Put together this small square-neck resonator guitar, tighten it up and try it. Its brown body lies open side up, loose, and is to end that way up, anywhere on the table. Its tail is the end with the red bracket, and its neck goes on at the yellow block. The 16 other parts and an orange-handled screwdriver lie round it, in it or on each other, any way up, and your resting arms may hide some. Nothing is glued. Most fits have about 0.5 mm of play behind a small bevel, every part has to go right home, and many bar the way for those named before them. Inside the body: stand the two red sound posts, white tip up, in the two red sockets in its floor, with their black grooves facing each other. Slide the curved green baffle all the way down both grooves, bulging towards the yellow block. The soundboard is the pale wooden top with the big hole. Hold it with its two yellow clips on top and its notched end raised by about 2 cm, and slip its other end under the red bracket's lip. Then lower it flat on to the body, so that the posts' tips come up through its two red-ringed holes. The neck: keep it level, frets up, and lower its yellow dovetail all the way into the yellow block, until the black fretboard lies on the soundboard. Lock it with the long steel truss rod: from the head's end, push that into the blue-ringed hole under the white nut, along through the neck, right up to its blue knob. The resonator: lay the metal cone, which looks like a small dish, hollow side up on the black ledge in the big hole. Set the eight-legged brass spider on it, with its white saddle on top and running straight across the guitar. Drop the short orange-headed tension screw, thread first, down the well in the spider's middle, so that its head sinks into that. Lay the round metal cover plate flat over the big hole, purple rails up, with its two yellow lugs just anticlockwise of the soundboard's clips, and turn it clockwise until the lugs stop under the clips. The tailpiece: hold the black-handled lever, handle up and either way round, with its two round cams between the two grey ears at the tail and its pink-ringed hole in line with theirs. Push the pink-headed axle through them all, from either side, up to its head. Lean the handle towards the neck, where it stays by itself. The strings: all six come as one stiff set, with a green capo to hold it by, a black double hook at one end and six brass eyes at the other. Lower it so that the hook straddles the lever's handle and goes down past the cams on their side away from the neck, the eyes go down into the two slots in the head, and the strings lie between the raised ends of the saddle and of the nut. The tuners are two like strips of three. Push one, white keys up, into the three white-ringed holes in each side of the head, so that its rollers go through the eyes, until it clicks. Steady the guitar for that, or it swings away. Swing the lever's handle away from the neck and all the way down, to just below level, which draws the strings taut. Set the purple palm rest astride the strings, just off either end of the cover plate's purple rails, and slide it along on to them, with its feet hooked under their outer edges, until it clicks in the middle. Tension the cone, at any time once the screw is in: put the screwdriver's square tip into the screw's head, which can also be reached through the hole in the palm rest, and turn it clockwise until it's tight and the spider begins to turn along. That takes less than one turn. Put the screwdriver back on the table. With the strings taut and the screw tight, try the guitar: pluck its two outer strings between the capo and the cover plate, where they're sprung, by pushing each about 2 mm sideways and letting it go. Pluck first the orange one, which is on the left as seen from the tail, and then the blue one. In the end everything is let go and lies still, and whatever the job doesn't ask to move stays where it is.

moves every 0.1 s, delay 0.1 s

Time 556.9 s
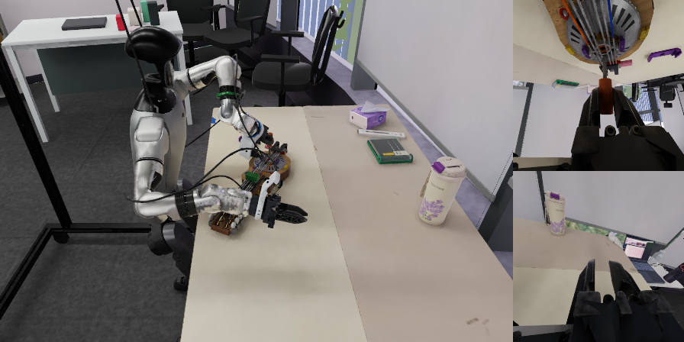C536 R529652411598516485489475404020e438646412 L511662511547570554427497568018e478603518

hold
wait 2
L500502500500504500490
L500503500500507500490
L500504500500509499490
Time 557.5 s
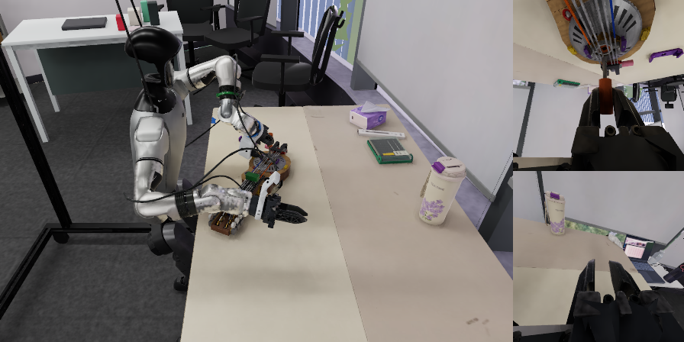C536 R529652411598516485489475404020e438646412 L511662511549570551429498570018e478603518

L500505501501509499490
L500505501501509499490
L500506502501509500490
L500507502500509500490
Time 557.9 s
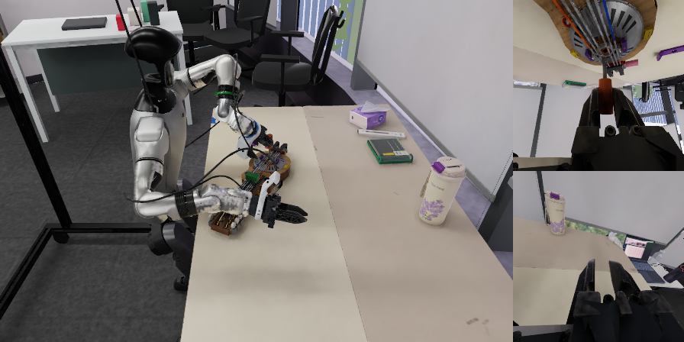C536 R529652411598516485489475404020e438646412 L511663511555569546437499577018e478602520

L500507502500510500490
L499506501501507500490
L499504501501503500490
L499503501
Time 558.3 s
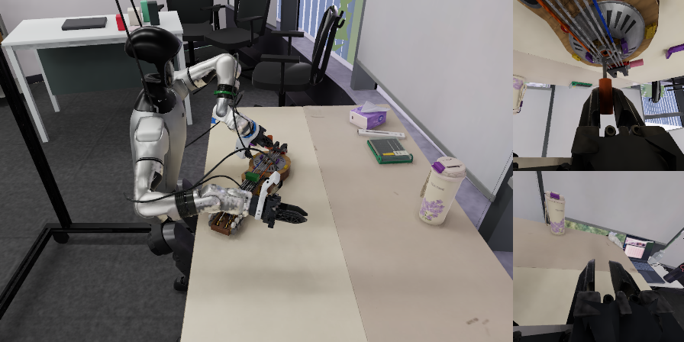C536 R529652411598516485489475404020e438646412 L512664511559569542443499582018e478602521

L499503502
L499503501
L499503501
hold
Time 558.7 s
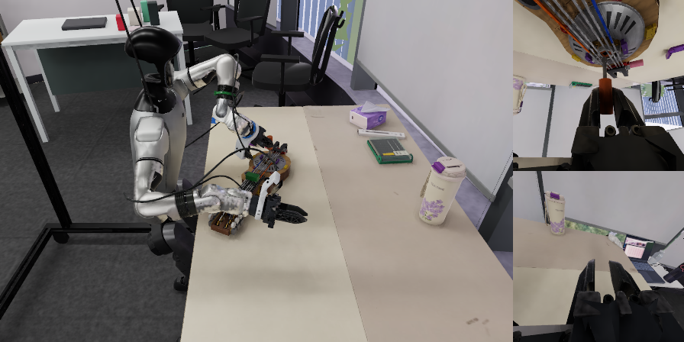C536 R529652411598516485489475404020e438646412 L512665511559569542443499582018e478603521

hold
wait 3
L500501501
L500502501
L500503501
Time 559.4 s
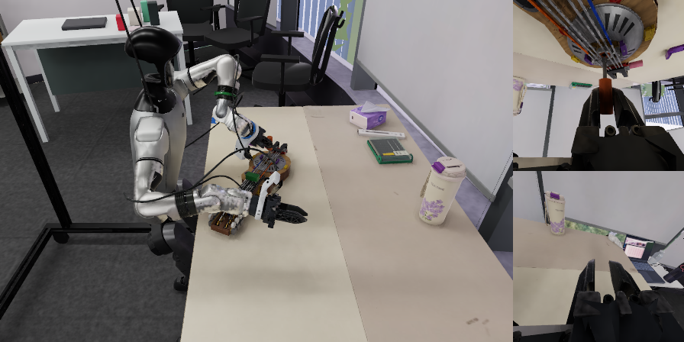C536 R529652411598516485489475404020e438646412 L511666511559569542443499582018e478603521

L500503501
L500503500
L500503500
L500503500
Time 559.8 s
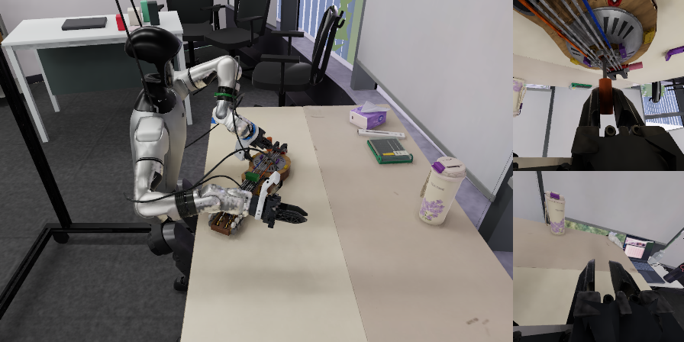C536 R529652411598516485489475404020e438646412 L511667511559569542443499582018e478604521

L501503500
L501503500
L501503500
L500503500
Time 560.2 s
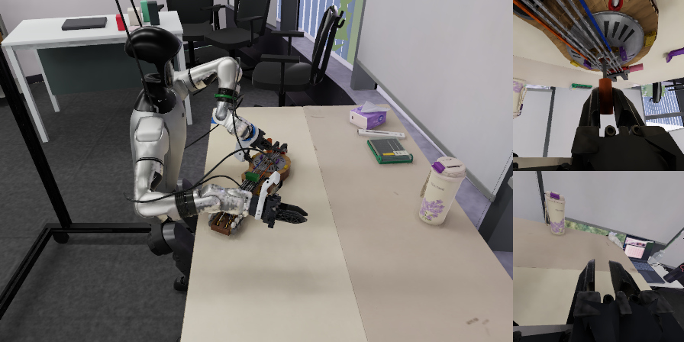C536 R529652411598516485489475404020e438646412 L511668511559569542443499582018e479605520

L500503500
L500502500
L501502500
L500501500
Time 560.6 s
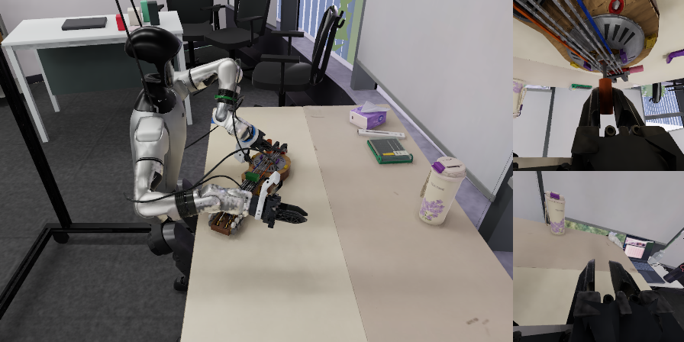C536 R529652411598516485489475404020e438646412 L511669511559569542443499582018e479606520

hold
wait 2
L501500499500508500490
L501499498500516500490
L500499498500523500490
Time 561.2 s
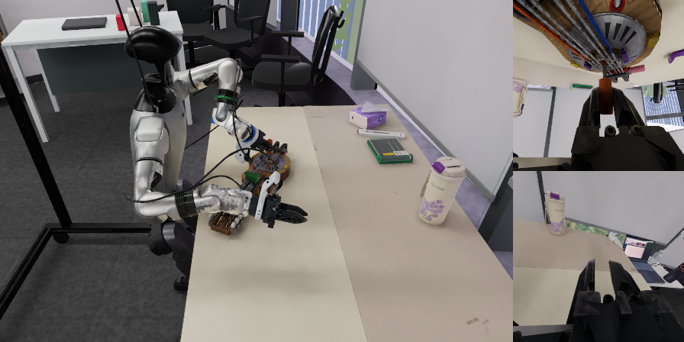C536 R529652411598516485489475404020e438646412 L512669511562569537449499586018e479605522

L499500498501524500490
L500500498501524500490
L500500498501524500490
L499500498501524501490
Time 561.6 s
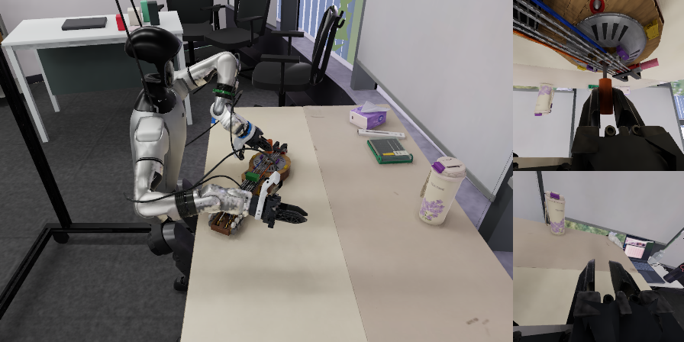C536 R529652411598516485489475404020e438646412 L512669511570569519474499597018e477602527

L499500498501524500490
L499500498501524500490e493495524
L499501499501524500490e492497527
L499500498501525500490
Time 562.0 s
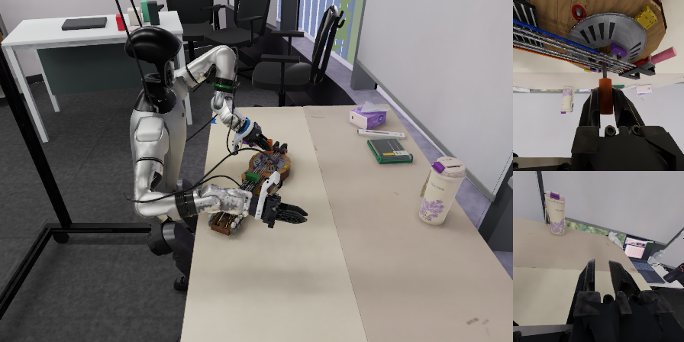C536 R529652411598516485489475404020e438646412 L512668510572569499501500600018e475599533

L498501497502525500490
L499500498502525500490
L499500499501524500490e487502528
L499500499501524500490
